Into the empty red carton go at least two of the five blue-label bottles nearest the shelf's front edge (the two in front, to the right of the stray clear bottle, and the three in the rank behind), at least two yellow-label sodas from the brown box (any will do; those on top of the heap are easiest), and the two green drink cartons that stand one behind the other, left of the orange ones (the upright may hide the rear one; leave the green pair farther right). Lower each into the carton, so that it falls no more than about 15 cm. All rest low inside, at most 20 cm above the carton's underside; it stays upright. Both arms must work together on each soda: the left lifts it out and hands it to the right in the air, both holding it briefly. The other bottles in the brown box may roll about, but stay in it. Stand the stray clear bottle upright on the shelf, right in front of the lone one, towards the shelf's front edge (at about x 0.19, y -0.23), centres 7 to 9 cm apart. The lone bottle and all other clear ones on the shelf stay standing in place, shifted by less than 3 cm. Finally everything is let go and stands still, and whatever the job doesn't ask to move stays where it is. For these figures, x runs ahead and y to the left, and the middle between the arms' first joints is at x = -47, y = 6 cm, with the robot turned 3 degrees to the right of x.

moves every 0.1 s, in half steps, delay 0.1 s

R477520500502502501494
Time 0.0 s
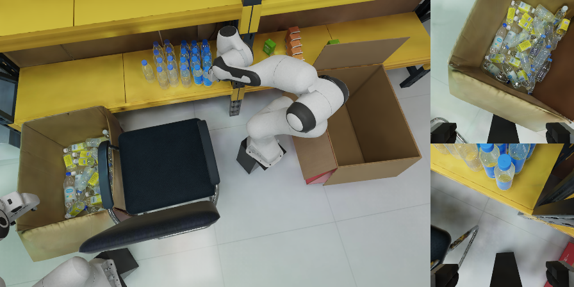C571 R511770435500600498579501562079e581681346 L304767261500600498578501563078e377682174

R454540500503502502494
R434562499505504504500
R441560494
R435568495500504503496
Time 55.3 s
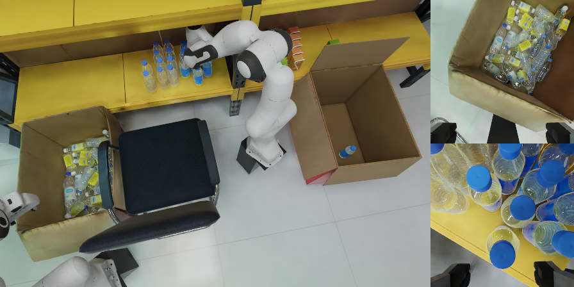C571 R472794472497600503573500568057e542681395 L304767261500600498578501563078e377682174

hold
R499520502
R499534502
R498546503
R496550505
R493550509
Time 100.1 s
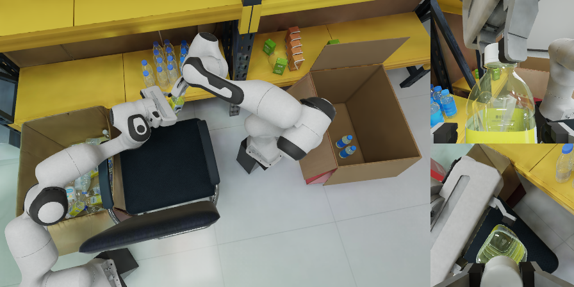C571 R460743393457586473535544583030e572688327 L453754389578541548552501415075e356715270

R554500528502504497490 L459496478496500499500
R579500539502508497490 L441490468
R572498534503506500490 L447492471494498501500
R580498531506508499490 L442494467494498501500
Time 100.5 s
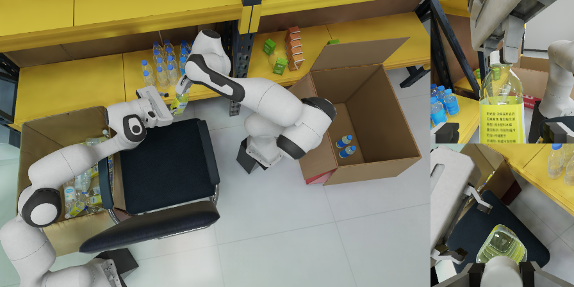C571 R465744398459587473538543582030e572688327 L448751387577542548552501415073e352713268

R587500526508510496490 L439496464493496502500
R598504527509512495490 L433494462492494501500
R583500518510510497490 L445496469493494499500
R585502519510512497490 L441498471492492501500
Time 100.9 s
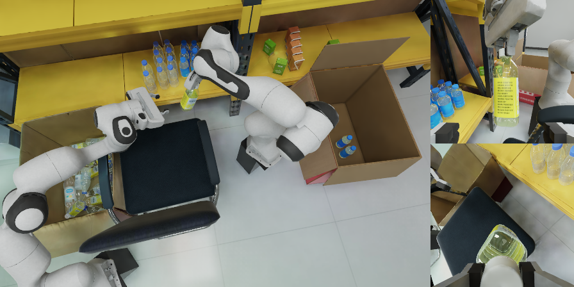C571 R476745404462589476544540580030e573690325 L439749384576544549554501416073e346707264

R589506520511514496490 L437500473490490500500
R598510524511516493490 L430500472487488500500
R580506518509514495490 L442500477488490498500
R582506516509514495490 L439502480487486500500
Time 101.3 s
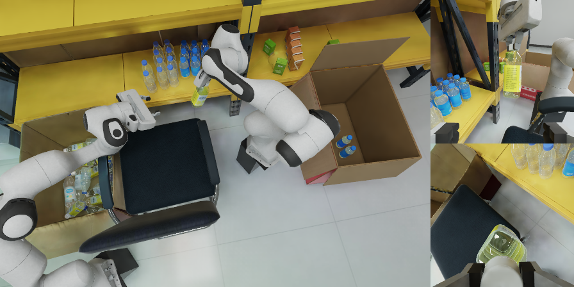C571 R487747409466592481551536578030e574693320 L429748381573547550557499418073e341702259

R583508518511516493490 L438506484484484500500
R593510521510518490490 L433506485483482499500
R577508515509516495490 L443506488486486499500
R580510515508516493490 L441510491484484500500
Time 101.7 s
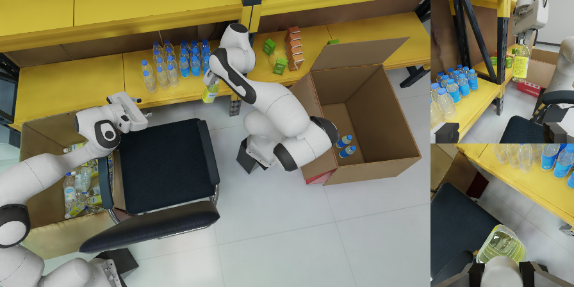C571 R499750414471594486559530575030e573696316 L419748379568551553563496422073e339698254

R582512516509518492490 L440516496483480499500
R592514519509518489490 L434520499480478499500
R574510513509516492490 L447516499483482499500
R576510514509516492490 L450516501482482496500
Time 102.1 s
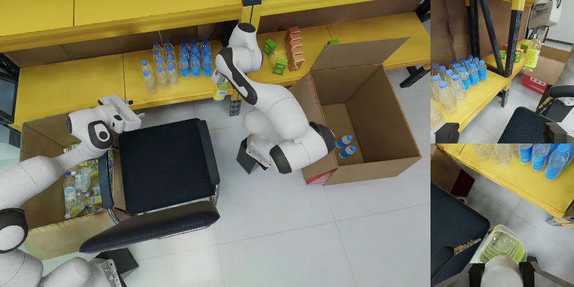C571 R511752418476597490566524571030e571699313 L410751379563555555569492429073e339695250

R580512515510516490490 L451516504482480496500
R589516520509518489490 L448520507481478495500
R573512512509516492490 L462518506484482495500
R574514513507516491490 L464518507484480495500
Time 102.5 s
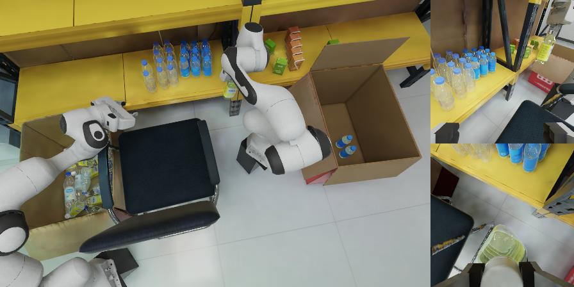C571 R522755423483598493574517565030e567700311 L401754380558560556576486436073e340693248

R578514514507516491490 L465520505484480495500
R588516518509516489490 L459522506482478494500
R571512513509514492490 L468518505487482494500
R572514516509512492490 L465520503487482494500
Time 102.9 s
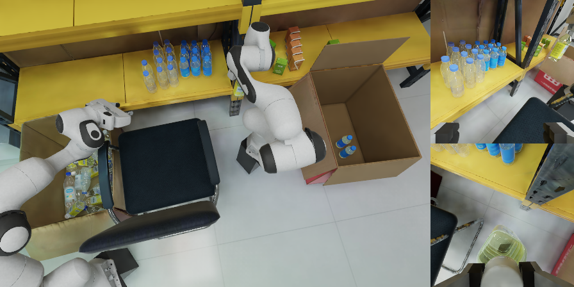C571 R534757426490599494580511558030e562701311 L394757381553564556581481445073e341692247

R576514520509512492490 L463522501485480493500
R587516526510514490490 L458526502482478494500
R569516522511510493490 L469520501485482493500
R571516523508510493490 L467520499487482494500
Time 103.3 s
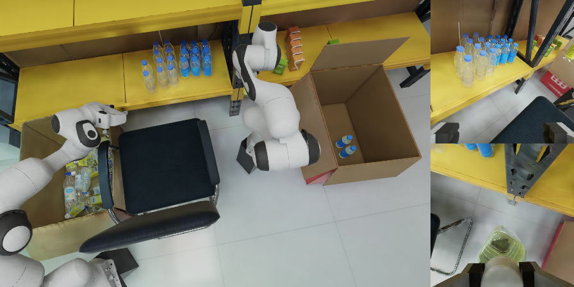C571 R545759429496600496586505551030e557700311 L386760381548567557586476455073e341691247

R575518524508510493490 L464522497485480493500
R586520530506512492490 L457528496485478493500
R568518526505508494490 L467524497487482494500
R570520528504508495490 L465524495487482494500
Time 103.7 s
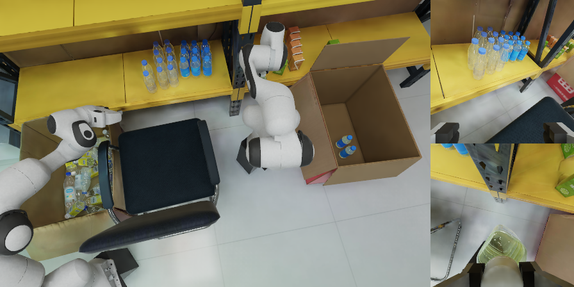C571 R557760431501600498590500544030e552700312 L379763381544570557590472466073e342691246

R575520531502510494490 L464524494485480493500
R585522534502512494490 L457528494484478495500
R569520529502508497490 L467524494488482496500
R572518529501508498490 L466524491487482497500
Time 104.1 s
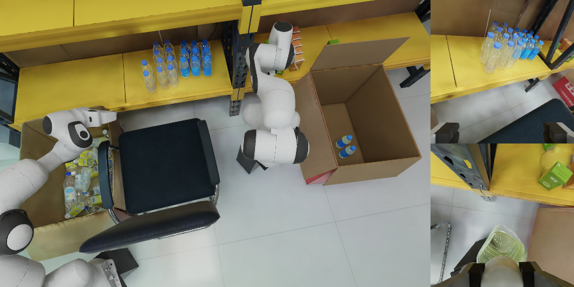C571 R569762434505600498593496536030e548697316 L371766380539572557592468477073e342690246

R577516528502510497490 L465526490485482496500
R588512531502512497490 L456530488484480495500
R572508529501508498490e510460552 L466526491487484497500
R576508530501508498490e514458557 L463528489487484497500
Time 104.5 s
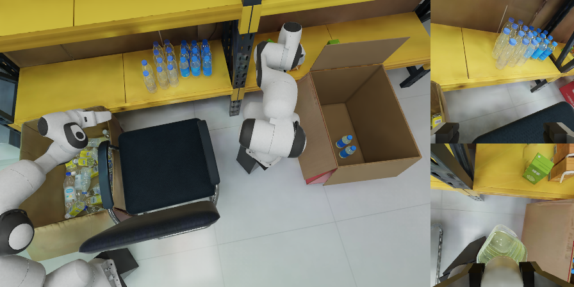C571 R581765436508600498596493529030e545692322 L363769379535575556593465489073e342690245

R579508532503510500490 L460530486484482498500
R588508534503512500490 L452534483484480498500
R573508530502510501490 L463528486486484499500
R577506528502512501490 L462528483486484499500
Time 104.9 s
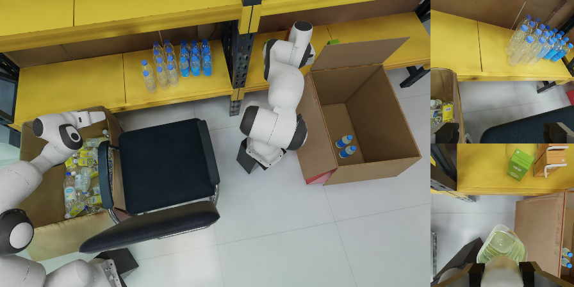C571 R592766438508600497597493521030e546688329 L355773377531579554593463500073e341689244

R583506528503512502490 L461530482484482500500
R593506528503514502490 L453534478483480499500
R577504523503510502490 L465528483486484499500
R579506522505510504490 L465532480486484499500
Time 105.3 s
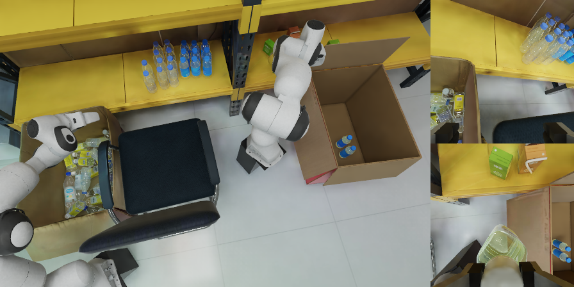C571 R604766440506600497599494512030e547683337 L346776374526582551592463512073e341689244

R584504523505510504490 L463534479486484499500
R594504523508512503490 L457540476483480499500
R578504521506510502490 L468534479487484500500
R581508521506510502490 L468536479487484500500
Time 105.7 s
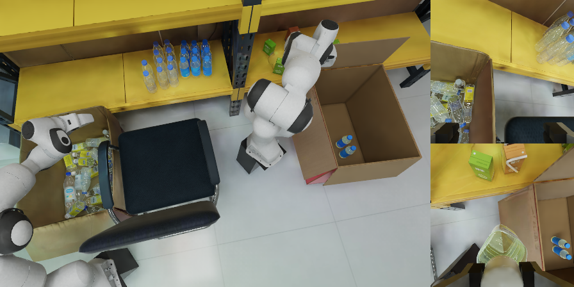C571 R616766441503600499600497504030e551680345 L338781370522586547590464524073e341689243

R583512520506512502490 L469540478486484502500
R593514521506514502490 L464546474484480500500
R578512521505510504490 L473538479487484500500
R581516521505512504490 L475542477487484500500
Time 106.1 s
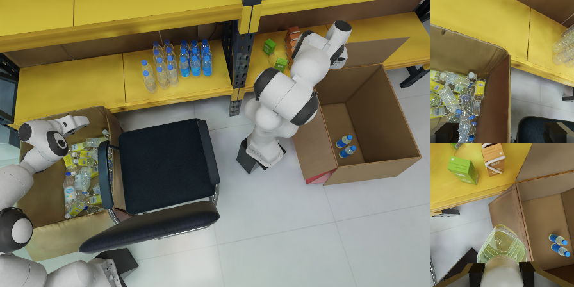C571 R628767441502600500600498495030e555677352 L330785366517589543587466535073e340689243

R581520523506512502490 L473546476486482502500
R588524524508516503490 L468552472484480500500
R571522523508512503490 L478544480487484500500
R571528523509514505490 L478548480487484500500
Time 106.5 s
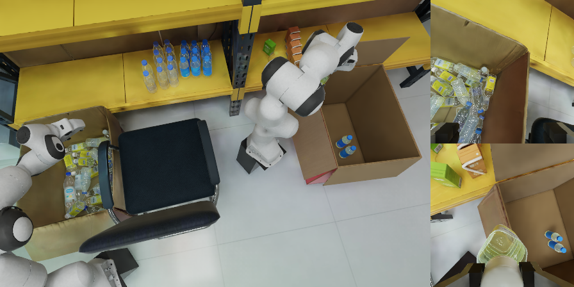C571 R640770441502600500599498487030e561675360 L323791361513591539583469546073e340689243

R574534526509514505490 L478554480487482500500
R580538525509516505490 L473562476486480502500
R567532522509514505490 L482556484489484501500
R567540522508514503490 L482562484489484501500
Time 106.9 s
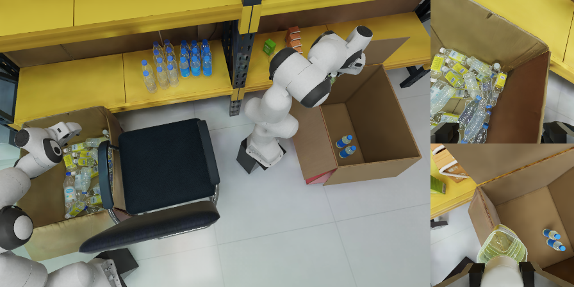C571 R651774441500600500598500478030e568675368 L318796356509594534578472556073e339689244

R567548522506514502490 L482568484488482503500
R572556522506516502490 L477576481488480503500
R561548520506512502490 L485568490490484503500
R559556519504512501490 L485572490490484503500
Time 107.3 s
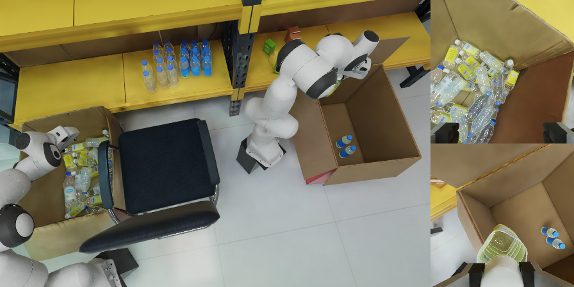C571 R661781441499600500595501470030e575676377 L313802350505596529571476566073e339690245

R558562518506514499490 L484576488491482505500
R559570516506516499490 L481582482489480507500
R549558516506512499490 L486572489492484507500
R551562513504512498490 L487574487492484504500
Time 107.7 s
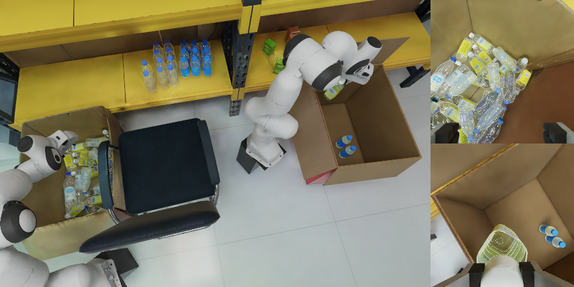C571 R669790441498600499593501463030e582679386 L309810345502597523564482574073e339692247

R554564512504514498490 L487576487492484504500
R558570510504516498490 L484582482491482505500
R549556509504512498490 L489572488492486507500
R552560508504514498490 L490576487492484507500
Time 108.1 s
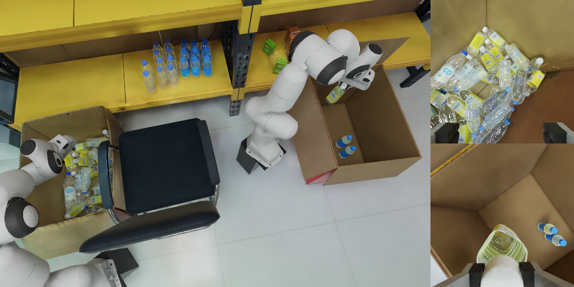C571 R676800440498600498590501456030e588683394 L305817340499598517557486581073e339694250

R553562507505516497490 L490580484492482507500
R560568504505518497490 L485586480491480508500
R551556507505514497490e536542551 L490576487492486507500
R552560505505514497490e539546551 L488578486492486507500
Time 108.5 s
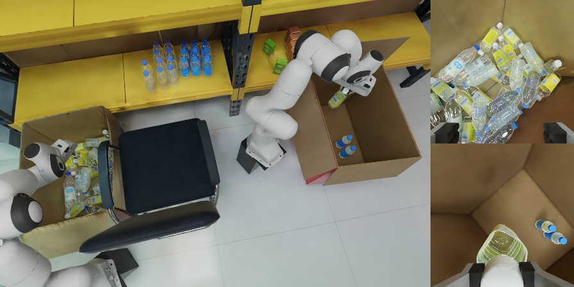C571 R683810438498600497586501448030e595689401 L302825335496599512547491588073e339697253

R555562505505514497490 L487580484491484508500
R560568502505516494490 L483584479491482508500
R553554504505514494490 L488574486493486509500
R556558501505516494490 L488578486493486509500
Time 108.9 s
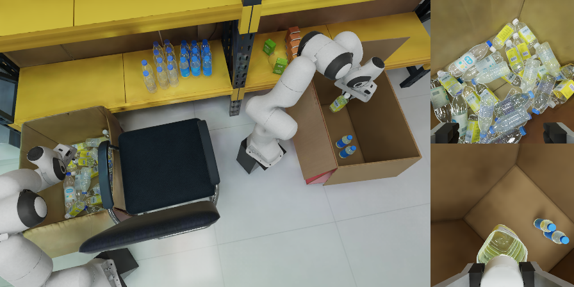C571 R689820436497600497581501441030e602696407 L299833330494600506538497592073e339700257

R557560499507518495490 L488580483493484509500
R562566499507520495490 L485586480491482508500
R553554504507516495490 L487576487494488508500
R554558502505516494490 L486578486494486508500
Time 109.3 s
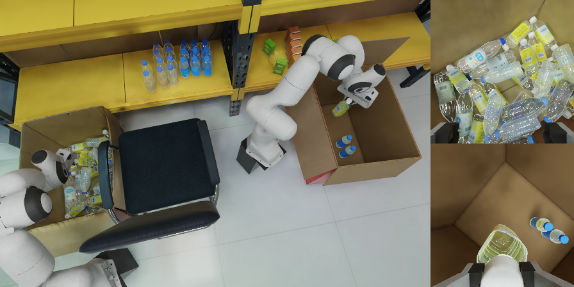C571 R696829432497600497576500435030e609703411 L297842324492600500529503596073e339704260

R556560504506520492490 L484582485493484509500
R560566502508522493490 L482588484493482509500
R552552505508520493490 L486578492494486508500
R553558504506520492490 L485580493494486508500
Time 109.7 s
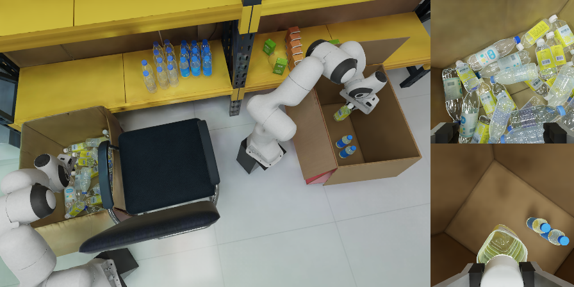C571 R703839429497600497570500429030e615712413 L294849318490599494519508598073e339709264

R556562504506522492490 L482584494494484508500
R559568503506522492490 L480590489493480509500
R549556506506518492490 L484580495494484508500
R549562506506518492490 L484584495494484508500
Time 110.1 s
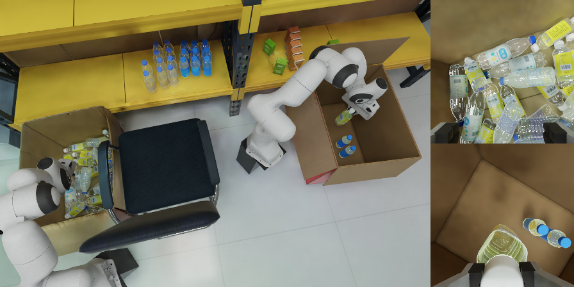C571 R709849426497600497564500423030e621721413 L292857313489599488509513599073e339714267

R549566506506518492490 L483588492493482509500
R552574505506520492490 L480592487493480509500
R547560509506516492490 L483582492494484508500
R545566510506514492490 L485586490492484507500
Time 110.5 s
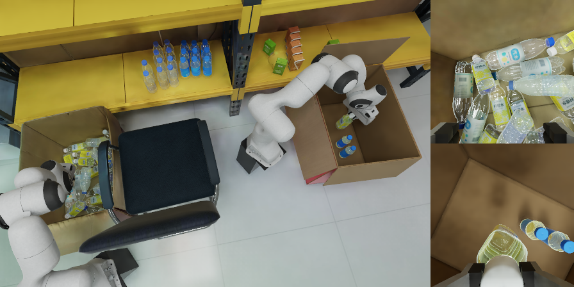C571 R714859423497600498558500418030e627731413 L289865308488598483499517598073e338721271

R544570512506514492490 L483588489491482508500
R544578512507516491490 L480592484491480508500
R538564513507514491490 L485582490492484507500
R537568514506512492490 L484584488491484508500
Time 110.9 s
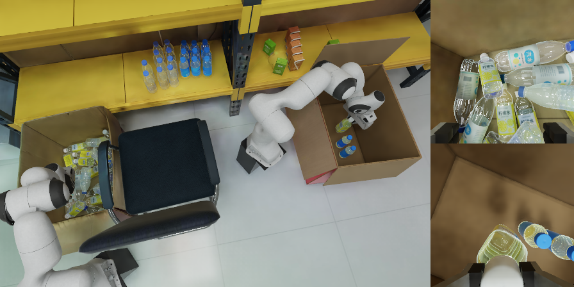C571 R718870421497600498553500415030e631743411 L287873303488597477488521597073e338728274

R536572516505510491490 L484588485489482507500
R535576517506510492490 L484590482489480507500
R531564519506508492490 L484582488491484505500
R528560520506508492490 L486580492492486507500
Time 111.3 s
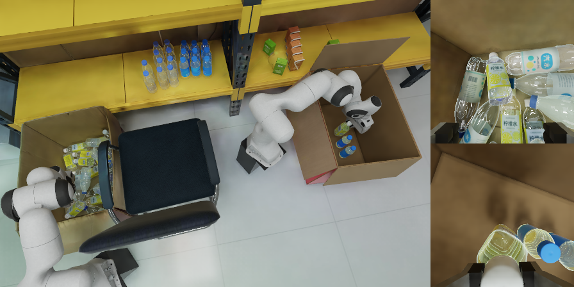C571 R721882420498600498550499413030e633754409 L284881298489595471477526594073e337735276

R524550521506506492490 L488574496493488505500
R523542523506506492490 L490568497493490505500
R520534523506504492490 L491562498495492503500
R520526523506504492490 L493558499495492503500
